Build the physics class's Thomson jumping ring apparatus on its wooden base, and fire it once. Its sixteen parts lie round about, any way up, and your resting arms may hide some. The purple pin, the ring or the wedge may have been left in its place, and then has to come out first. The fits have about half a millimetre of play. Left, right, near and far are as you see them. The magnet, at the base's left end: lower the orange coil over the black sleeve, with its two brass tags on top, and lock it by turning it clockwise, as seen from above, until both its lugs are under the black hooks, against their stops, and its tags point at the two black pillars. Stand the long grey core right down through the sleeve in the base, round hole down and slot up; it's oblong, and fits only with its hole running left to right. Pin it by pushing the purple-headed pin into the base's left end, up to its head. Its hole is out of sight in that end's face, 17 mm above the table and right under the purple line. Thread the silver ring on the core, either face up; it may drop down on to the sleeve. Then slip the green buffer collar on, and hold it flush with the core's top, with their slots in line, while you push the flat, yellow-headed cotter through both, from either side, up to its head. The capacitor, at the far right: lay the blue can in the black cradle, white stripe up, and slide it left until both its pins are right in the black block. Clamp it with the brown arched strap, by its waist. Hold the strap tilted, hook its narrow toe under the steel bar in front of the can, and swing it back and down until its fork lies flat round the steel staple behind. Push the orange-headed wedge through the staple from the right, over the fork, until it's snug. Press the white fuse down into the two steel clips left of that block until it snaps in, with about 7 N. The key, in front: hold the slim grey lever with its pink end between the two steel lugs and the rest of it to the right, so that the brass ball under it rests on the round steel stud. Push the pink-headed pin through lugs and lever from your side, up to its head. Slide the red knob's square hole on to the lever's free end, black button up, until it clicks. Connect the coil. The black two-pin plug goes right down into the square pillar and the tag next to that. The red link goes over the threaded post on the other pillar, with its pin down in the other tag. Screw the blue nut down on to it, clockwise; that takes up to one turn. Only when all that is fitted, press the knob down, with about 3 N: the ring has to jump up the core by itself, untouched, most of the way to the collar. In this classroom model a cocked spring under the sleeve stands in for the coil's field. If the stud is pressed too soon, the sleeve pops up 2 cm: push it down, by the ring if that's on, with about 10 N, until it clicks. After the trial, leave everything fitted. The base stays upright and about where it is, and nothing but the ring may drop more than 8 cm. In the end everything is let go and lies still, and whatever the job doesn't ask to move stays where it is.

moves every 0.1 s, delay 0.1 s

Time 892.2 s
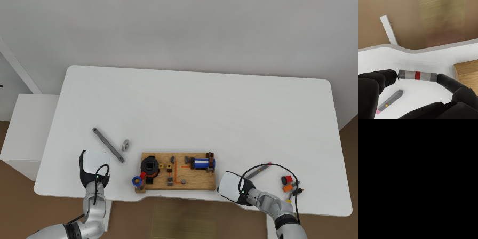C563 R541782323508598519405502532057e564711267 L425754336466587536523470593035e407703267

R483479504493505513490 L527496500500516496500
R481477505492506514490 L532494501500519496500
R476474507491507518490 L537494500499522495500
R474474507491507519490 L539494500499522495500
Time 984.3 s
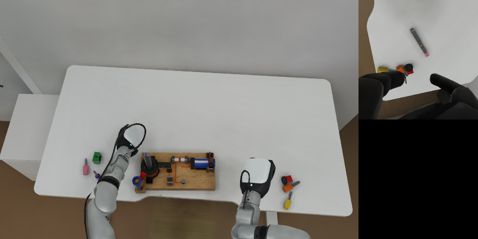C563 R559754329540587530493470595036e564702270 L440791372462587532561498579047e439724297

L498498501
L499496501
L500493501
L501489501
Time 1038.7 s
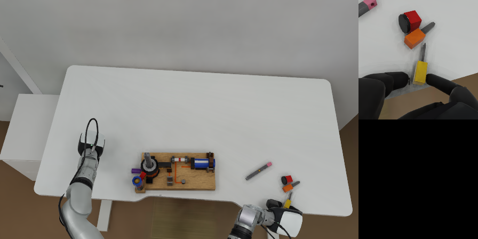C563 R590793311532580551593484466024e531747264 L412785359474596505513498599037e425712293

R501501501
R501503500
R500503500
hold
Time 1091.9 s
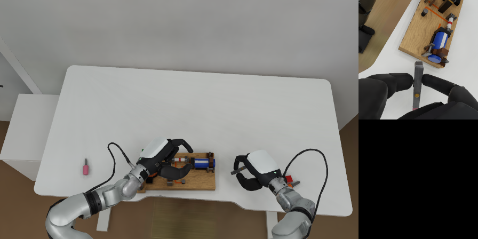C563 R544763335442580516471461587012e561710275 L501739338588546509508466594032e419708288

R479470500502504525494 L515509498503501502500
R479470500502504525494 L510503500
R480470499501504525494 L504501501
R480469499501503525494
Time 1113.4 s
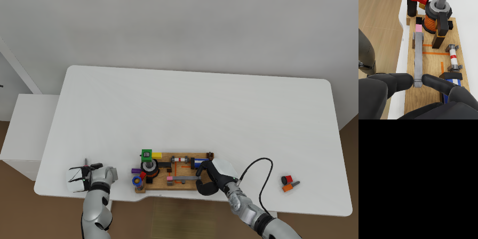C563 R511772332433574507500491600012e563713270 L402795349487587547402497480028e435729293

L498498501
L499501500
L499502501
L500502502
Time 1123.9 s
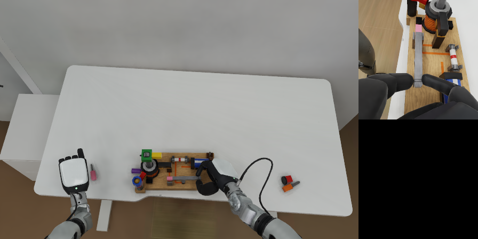C563 R511772332433574507500491600012e563713270 L402772351474558577511422562032e412725273

L508505490493516515500
L507506490492516515500
L505506489492515515500
L505507489492515515500
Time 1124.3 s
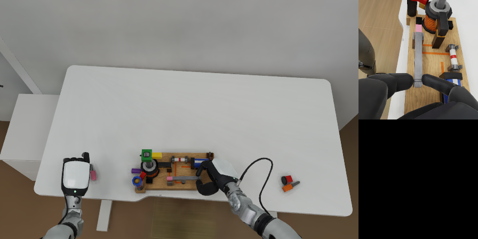C563 R511772332433574507500491600012e563713270 L405772348479559578537431562032e410721272

L505507489492515516500
L504507489492514516500
L503508488492514516500
L503509487491514516500
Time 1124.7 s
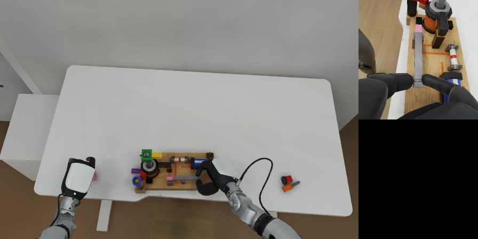C563 R511772332433574507500491600012e563713270 L408773344483561577563447556032e409717271

L502510487491514516500
L502510487491513516500
L502511487491513515500
L501512487492513515500
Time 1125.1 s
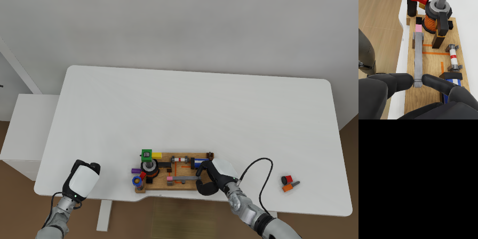C563 R511772332433574507500491600012e563713270 L410775341485565575582465546032e408714270

L502514486491513515500e498496496
L500515486491513516500e498496496
L502513489492513516500
L501508495496508510500
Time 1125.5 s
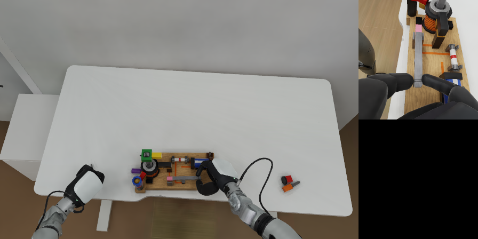C563 R511772332433574507500491600012e563713270 L412779336486569571593484533032e408713269

L498510496497504507500
L496512496497502505500
L496512498497502505500
L495510498497501504500
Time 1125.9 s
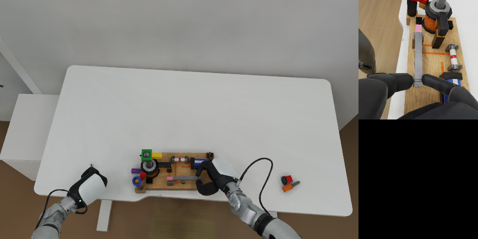C563 R511772332433574507500491600012e563713270 L413782335486570570596492526032e408713270

L495510500498500502500
L495510501
L495509503
L494506504501496500500
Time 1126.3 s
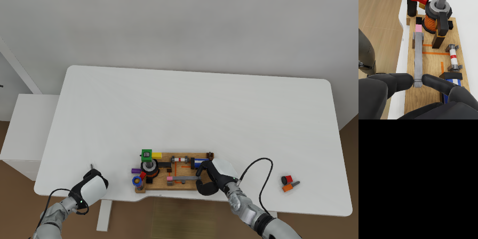C563 R511772332433574507500491600012e563713270 L413786335487571569597495523032e409715272

L494503505501496499500
L494500505501496499500
L494498504501496499500
L496499502501497499500
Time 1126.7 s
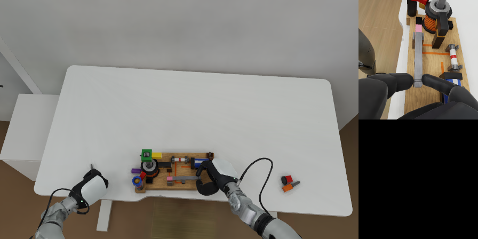C563 R511772332433574507500491600012e563713270 L412787335486571569597496524032e409716273

L496499502501497499500
L496499502501497499500
L497499502
L498500501
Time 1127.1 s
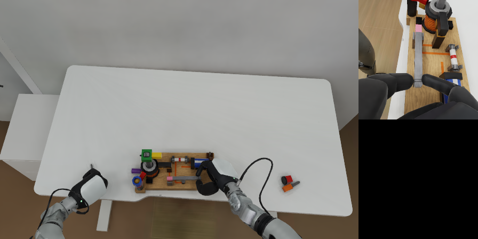C563 R511772332433574507500491600012e563713270 L412787336486571569596494526032e409717273

hold
hold
hold
hold
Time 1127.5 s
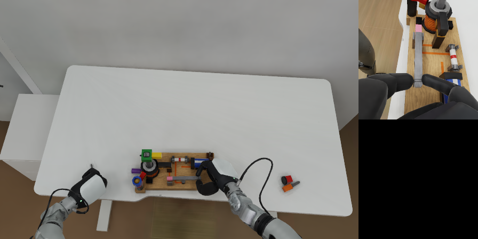C563 R511772332433574507500491600012e563713270 L411787336485570569596494526032e410719273

L498511505499502500500
L495520510499503500500
L493515510
L486503512
L489500513
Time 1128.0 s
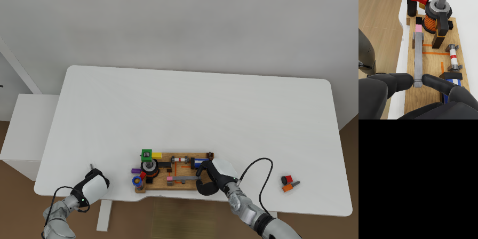C563 R511772332433574507500491600012e563713270 L411793338488571569597494523032e414725276

L493501509501499501489
L491498505500498501489
L496500500
L497499500
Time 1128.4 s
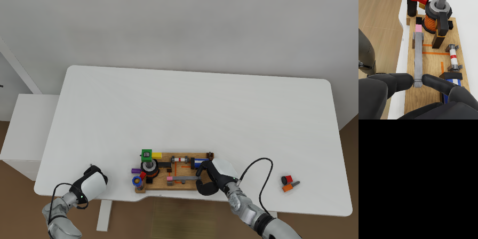C563 R511772332433574507500491600012e563713270 L410793341488571569597494523028e416729278

L497499500
L498499500
L498501501
L499503500
L497502501
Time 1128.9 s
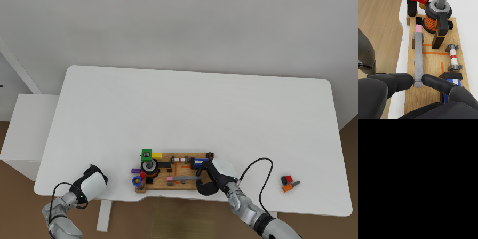C563 R511772332433574507500491600012e563713270 L410793341487571569597494524028e417729278

L499502500
L499502500
L500502499
L500502499500500500475
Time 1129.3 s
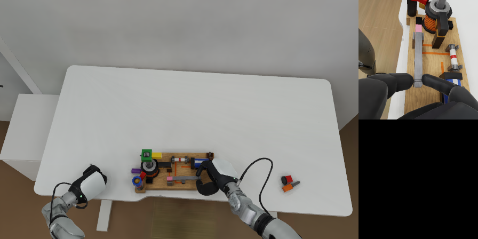C563 R511772332433574507500491600012e563713270 L410794341487571570597494524028e418731278

L500502499500500500475
L500501499500500501488
L500501499500500501488
L502502499499501500488
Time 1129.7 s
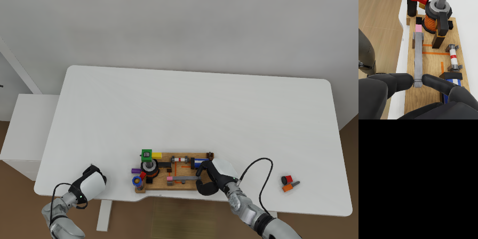C563 R511772332433574507500491600012e563713270 L409794341487570570597494525018e418731278

hold
L499501498
L499498498
L501495499
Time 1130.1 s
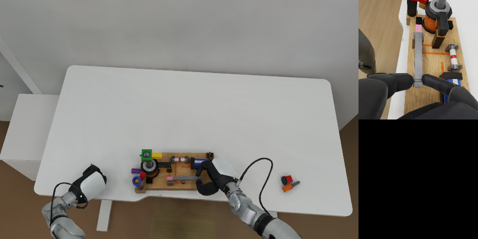C563 R511772332433574507500491600012e563713270 L409794341487571569597495524018e417729278

L502490500
L502486502
L503484502
L504484501
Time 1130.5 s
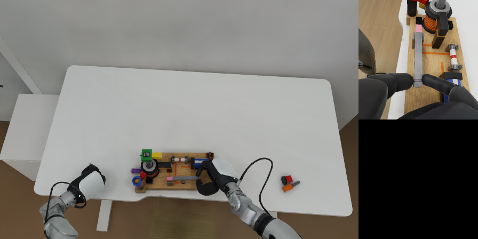C563 R511772332433574507500491600012e563713270 L409789340487571569597495524018e414724277

L504490501
L504496502
L502498503
L501497504
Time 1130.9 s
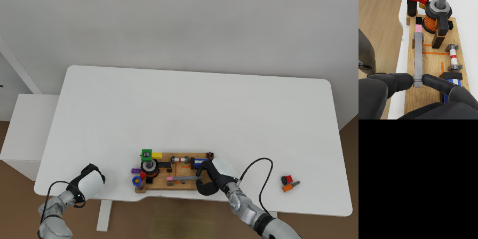C563 R511772332433574507500491600012e563713270 L410788340487572568597495524017e412721277

L501496504
L501496504
L501497503
L500498502
L500498502
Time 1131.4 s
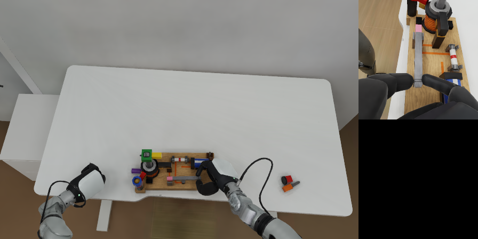C563 R511772332433574507500491600012e563713270 L410787340487571569597495523017e412720276

L500498502
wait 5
L508499487501500497490
L516498474501501495490
L522498469501503494490
